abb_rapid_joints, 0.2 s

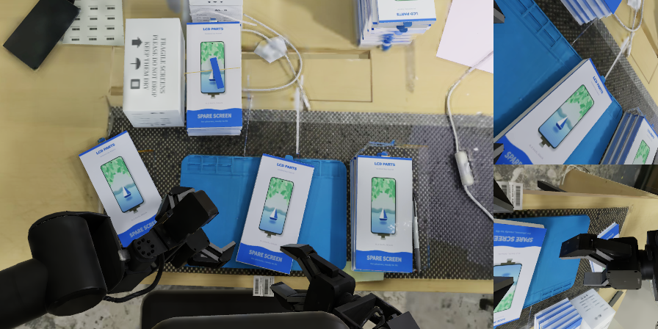R joints 53 -20 8 -131 45 -10 32, 173 -62 62, 49 67 -56, 85 -21 49, 65. L joints -11 57 -58 -135 48 43 20, 260 52 42, 40 -53 -75, -79 -61 1, 106. Camera 149 -2 1013, 20 0 -98, -1 -100 0
T_ROB_R: MoveAbsJ [53.2,-19.7,8.2,-130.9,44.5,-10.4,32.1], vmax, fine, tool0;
T_ROB_R: g_MoveTo 65.2;
T_ROB_L: MoveAbsJ [-11.3,56.5,-57.7,-134.9,48.0,43.1,20.3], vmax, fine, tool0;
T_ROB_L: g_MoveTo 106.4;

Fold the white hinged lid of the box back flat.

T_ROB_R: MoveAbsJ [52.5,-20.7,10.2,-130.7,45.3,-8.7,30.3], vmax, fine, tool0;
T_ROB_L: MoveAbsJ [-11.4,58.4,-58.1,-135.1,46.4,41.6,18.0], vmax, fine, tool0;
T_ROB_L: g_MoveTo 106.6;
